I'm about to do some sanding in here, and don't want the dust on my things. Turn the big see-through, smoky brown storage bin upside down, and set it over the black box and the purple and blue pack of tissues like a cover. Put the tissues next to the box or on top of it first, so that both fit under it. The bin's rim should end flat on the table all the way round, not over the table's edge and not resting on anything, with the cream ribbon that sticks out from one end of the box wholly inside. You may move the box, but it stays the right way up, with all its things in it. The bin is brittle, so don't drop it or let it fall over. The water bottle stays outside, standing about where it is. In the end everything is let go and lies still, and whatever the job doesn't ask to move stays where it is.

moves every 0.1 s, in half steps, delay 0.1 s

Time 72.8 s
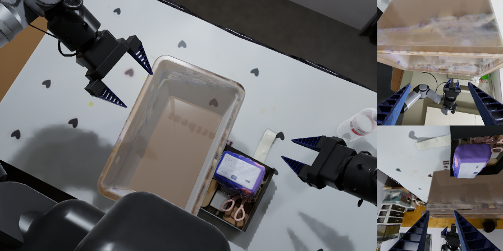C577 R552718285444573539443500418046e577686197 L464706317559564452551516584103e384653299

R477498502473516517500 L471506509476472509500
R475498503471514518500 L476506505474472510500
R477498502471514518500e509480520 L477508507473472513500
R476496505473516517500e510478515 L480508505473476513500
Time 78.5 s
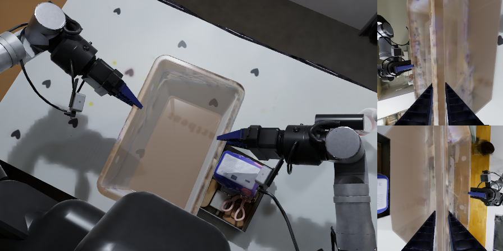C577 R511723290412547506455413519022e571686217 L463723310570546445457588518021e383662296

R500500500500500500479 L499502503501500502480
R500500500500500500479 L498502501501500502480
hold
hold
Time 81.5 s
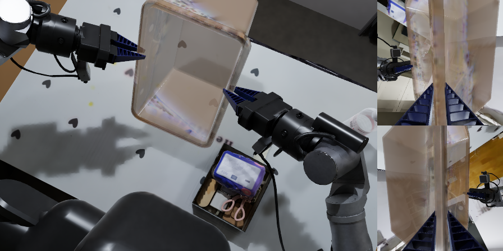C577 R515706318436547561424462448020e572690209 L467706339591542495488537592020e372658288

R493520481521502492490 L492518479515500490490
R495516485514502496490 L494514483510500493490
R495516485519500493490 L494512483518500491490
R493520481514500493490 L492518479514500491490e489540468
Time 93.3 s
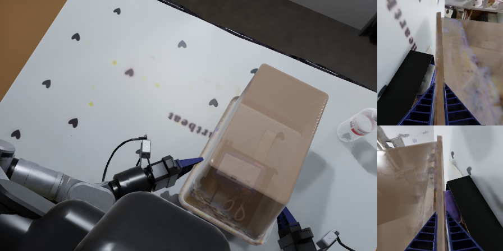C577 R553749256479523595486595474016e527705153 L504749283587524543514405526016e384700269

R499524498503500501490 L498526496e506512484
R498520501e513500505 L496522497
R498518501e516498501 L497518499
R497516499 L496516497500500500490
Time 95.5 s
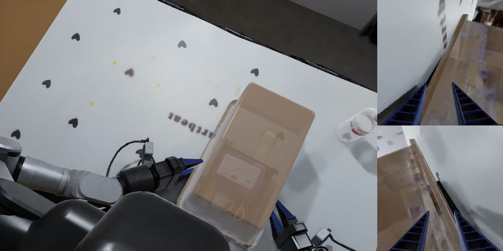C577 R553767255474542587483587453046e535704155 L502767282582545536531413539046e388701270

R509514496489498501500 L495510503494504505500
R514506493 L488502503
R517504490 L486498507
R521500488 L484494508
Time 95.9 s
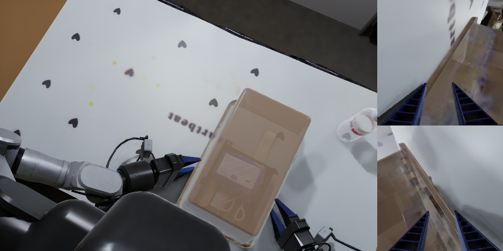C577 R554769254472547584483584448047e539703155 L500769283580550532535416542047e387699274

R524498486 L480494509
R533484485 L475478518
R540468486 L474462525
R544448495 L480442532
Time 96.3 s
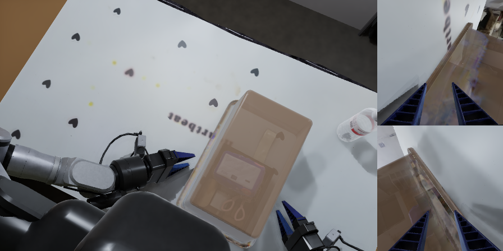C577 R560765253472546584483584448047e543701154 L495766286580550532535416543047e383694276

R543436497 L488426535
R546424503 L488412539e472438529
R548418504 L487408542e470430525
R529452502 L496442524
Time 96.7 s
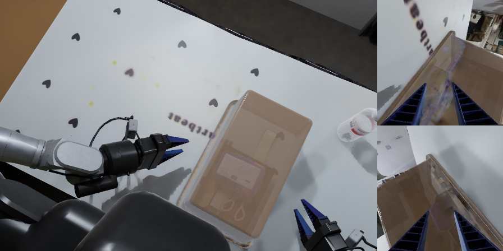C577 R569750254472546584483584448047e549696152 L491751295580550532535417543047e378683282

R509492496 L504480505
R501508493 L502498495
R501508493
R501508493
R501508493
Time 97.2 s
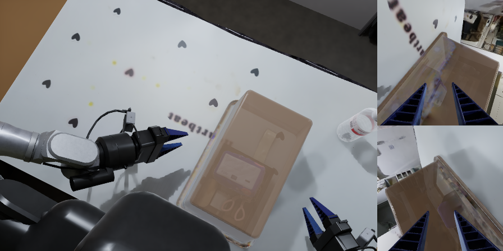C577 R571745254472546584484584448047e552694151 L491746297581549532534416542047e376678284

R500506496
R501504497
hold
hold
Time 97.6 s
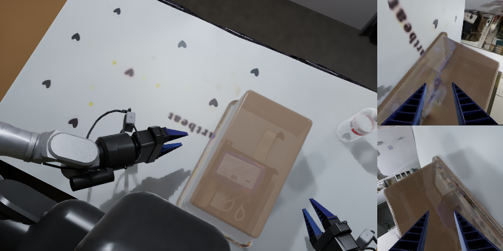C577 R571746254472547584484584448047e551694151 L491746297581549532534416542047e376678284

hold
hold
hold
hold
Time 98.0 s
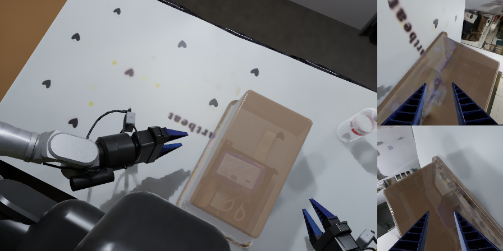C577 R571746254472547584484584448047e551694151 L491746297581549532534416542047e376678284

hold
hold
hold
hold
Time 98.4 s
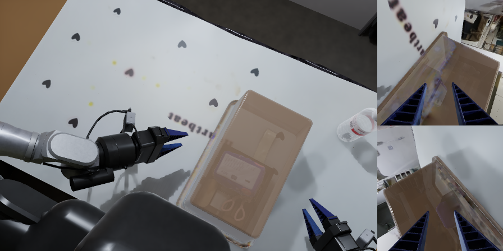C577 R571746254472547584484584448047e551694151 L491746297581549532534416542047e376678284

hold
hold
hold
hold
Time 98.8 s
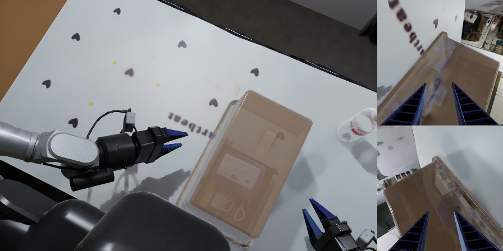C577 R571746254472547584484584448047e551694151 L491746297581549532534416542047e376678284

done
